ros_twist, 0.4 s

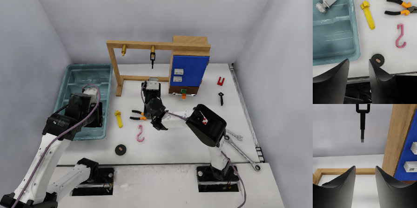R 411 8 239, 98 -7 19, -7 -100 2, 35. L 199 255 234, 64 -8 -76, -8 -100 4, 35. Camera -167 10 942, 53 -2 -85, -2 -100 1

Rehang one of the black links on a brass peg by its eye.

right_twist: {linear: {x: 0.023, y: 0.007, z: 0.009}, angular: {x: 0.02, y: -0.01, z: 0.01}}
right_gripper: {position: 0.036}
left_twist: {linear: {x: 0.000, y: 0.000, z: 0.001}, angular: {x: 0.00, y: -0.01, z: 0.00}}
left_gripper: {position: 0.036}
